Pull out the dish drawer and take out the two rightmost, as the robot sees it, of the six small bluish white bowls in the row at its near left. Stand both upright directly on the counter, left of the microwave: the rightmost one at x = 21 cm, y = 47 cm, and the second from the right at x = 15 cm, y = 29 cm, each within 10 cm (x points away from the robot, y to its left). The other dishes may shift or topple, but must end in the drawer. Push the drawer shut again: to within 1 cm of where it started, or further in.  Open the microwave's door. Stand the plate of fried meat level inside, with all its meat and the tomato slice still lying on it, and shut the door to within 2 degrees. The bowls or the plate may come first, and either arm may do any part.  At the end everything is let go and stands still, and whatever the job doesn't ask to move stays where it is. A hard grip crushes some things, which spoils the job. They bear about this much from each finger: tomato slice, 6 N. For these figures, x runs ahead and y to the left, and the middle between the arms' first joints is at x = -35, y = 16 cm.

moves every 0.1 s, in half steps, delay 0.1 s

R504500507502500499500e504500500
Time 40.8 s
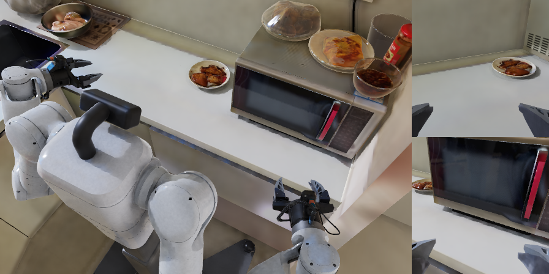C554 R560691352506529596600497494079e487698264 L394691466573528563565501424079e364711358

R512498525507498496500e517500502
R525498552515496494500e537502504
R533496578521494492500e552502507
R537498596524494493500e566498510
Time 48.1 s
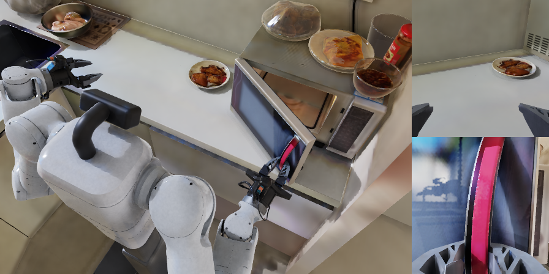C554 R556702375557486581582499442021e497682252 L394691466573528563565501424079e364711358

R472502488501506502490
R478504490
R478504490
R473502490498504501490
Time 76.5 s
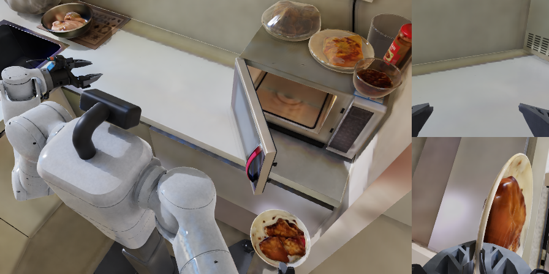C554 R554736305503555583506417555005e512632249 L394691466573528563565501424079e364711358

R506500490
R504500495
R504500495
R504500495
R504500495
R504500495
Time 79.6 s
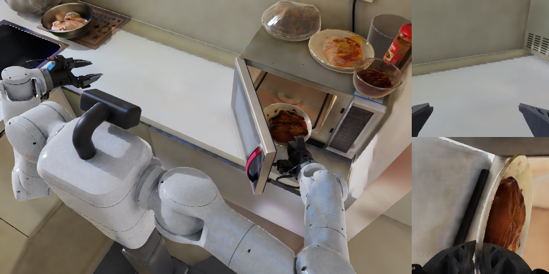C554 R566710396488547588492412546005e546643274 L394691466573528563565501424079e364711358

hold
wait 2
R506502510e505504509
R519510537500508500495e518516527
R536522571501516502495e531530554
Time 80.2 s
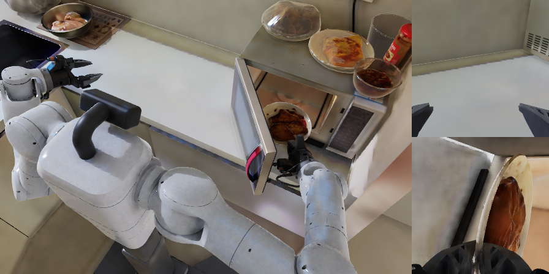C554 R567710398490547588492412546005e547645277 L394691466573528563565501424079e364711358

R539528600499518503495e540538581
R538532619497520502495e540538602
R532528627496522500495e535532613
R523522623493520500495e526522617
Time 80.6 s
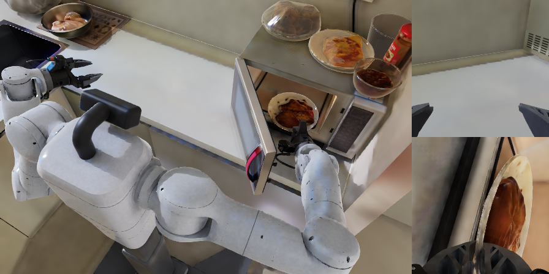C554 R576717419503548587501412548005e554651293 L394691466573528563565501424079e364711358

R513512610493516500495e516512608
R507504588495514499495e507506588
R503500554496508498495e501502555
R501498522e500500521
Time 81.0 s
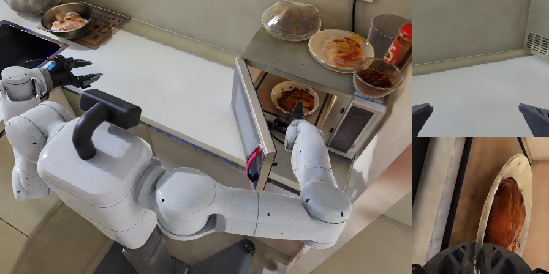C554 R578719439513552584507415552005e557654312 L394691466573528563565501424079e364711358

R505502501
R506502499
R503500498
R503500498
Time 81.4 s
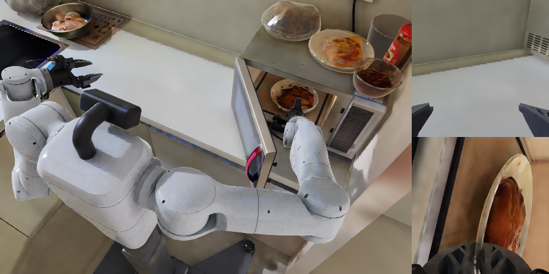C554 R578719440513553584507415552005e557654314 L394691466573528563565501424079e364711358

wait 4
R502512499
R500522500502500499495
R496526500
R494522501
R497516502
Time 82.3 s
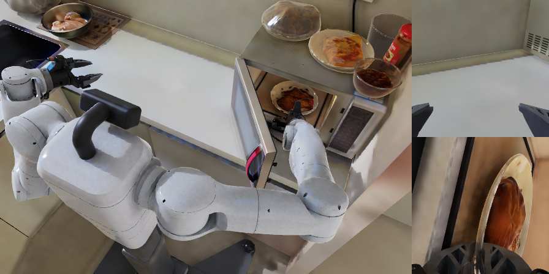C554 R579723440514552584507415552005e557655315 L394691466573528563565501424079e364711358

R498508501500500500514
R498502504500500500509
R497502502500500500505
R495508499
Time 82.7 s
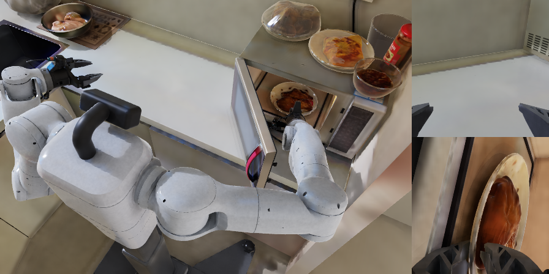C554 R579723441514551585506414551015e557655315 L394691466573528563565501424079e364711358

R493502488
R492496479
R496492472
R495490471
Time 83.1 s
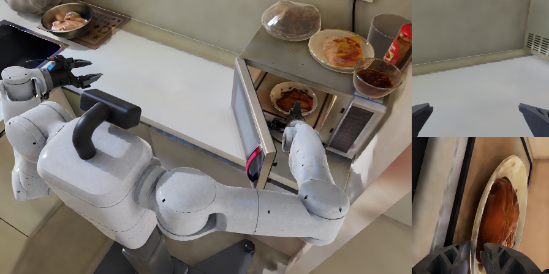C554 R578721439514551585506414551014e557655313 L394691466573528563565501424079e364711358

R493490472
R493494472
R494500482
R497506490
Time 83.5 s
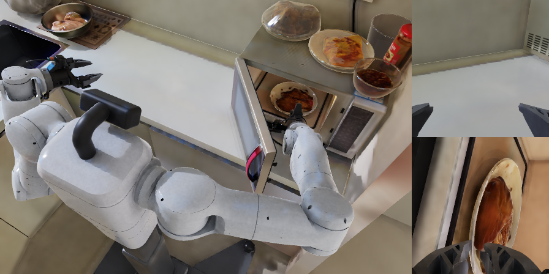C554 R578718434514551585506414550014e557653308 L394691466573528563565501424079e364711358

R497510495
R497510495
R497510495
R497510495
R498510497
R498508497
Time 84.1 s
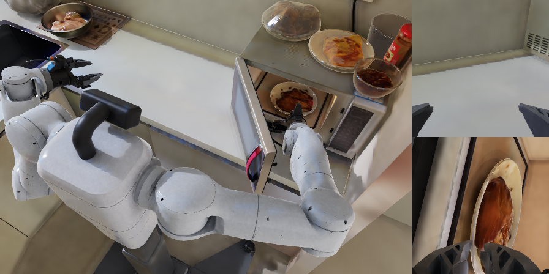C554 R577718434514551585506414551014e557653307 L394691466573528563565501424079e364711358

R499506498
hold
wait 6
R506498490501502502500e499498491
R521496465500508504500e497492471
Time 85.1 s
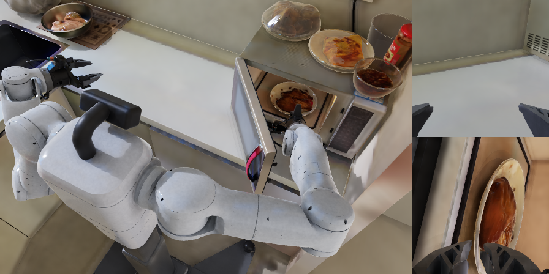C554 R577719433514552584507414551014e557653306 L394691466573528563565501424079e364711358

R544492428501516509500e492484442
R558488397501526513500e484480417
R558488372502532520500e473480398
R545490358505536525500e460486387
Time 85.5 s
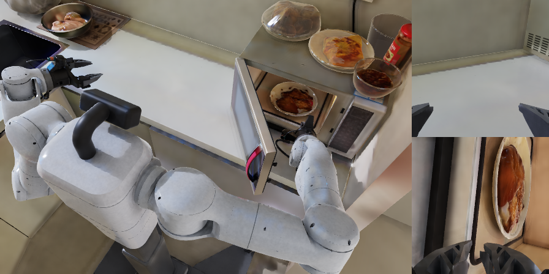C554 R586718417521553582521416549014e554650294 L394691466573528563565501424079e364711358

R532498355509540527500e446494383
R512504361511540531500e435506387
R492500382517538534500e429518398
R481500403519534533500e427522413
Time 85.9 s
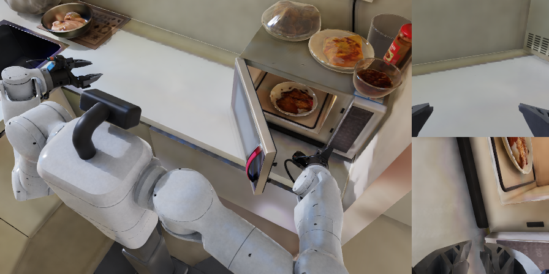C554 R590719388531555578551421534014e544650272 L394691466573528563565501424079e364711358

R473502425517530529500e432526431
R475500452515522522500e446524450
R482498476511512512500e465516472
R494496490506506506500e484508488
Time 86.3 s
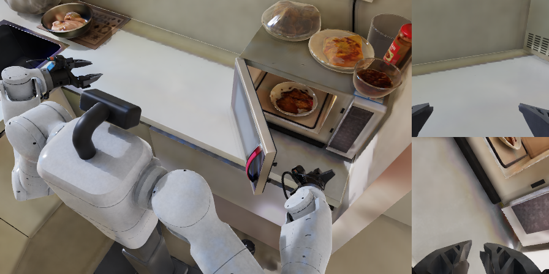C554 R586720374536553577570430515014e532654260 L394691466573528563565501424079e364711358

R499494498
R501494502
R501496502
R501496502
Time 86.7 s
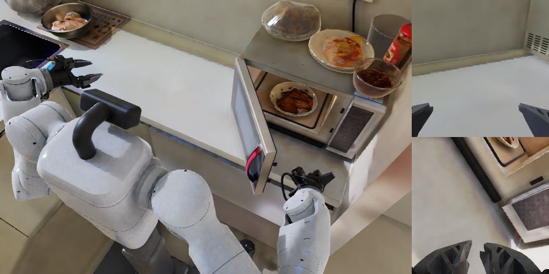C554 R585720374536552577572431513014e530655258 L394691466573528563565501424079e364711358

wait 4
R506504490502506503500e493508495
R518522464509520516500e472528484
R525550439518536531500e449556476
R517580433528546544500e431586477
R488600456538548554500e422610492
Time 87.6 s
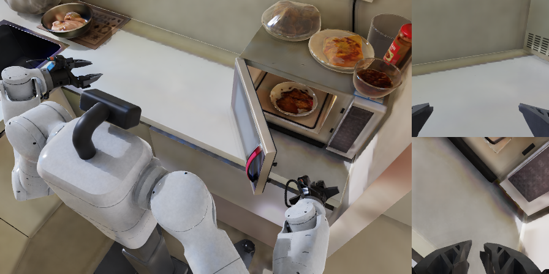C554 R588727365541552575582444493014e523663256 L394691466573528563565501424079e364711358

R457608497544544560500e421622511
R434598538544534560500e432618530
R430574563538524550500e449596539
R450542554524512530500e470560531
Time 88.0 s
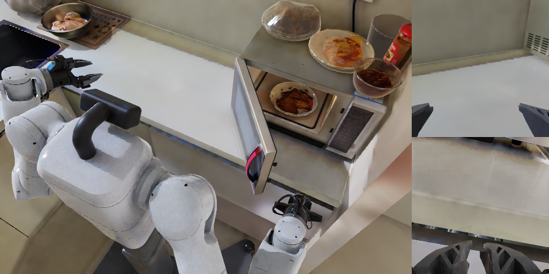C554 R579747366542548577590489458014e509684257 L394691466573528563565501424079e364711358

R478516526510504510500e487526514
R496504505
hold
hold
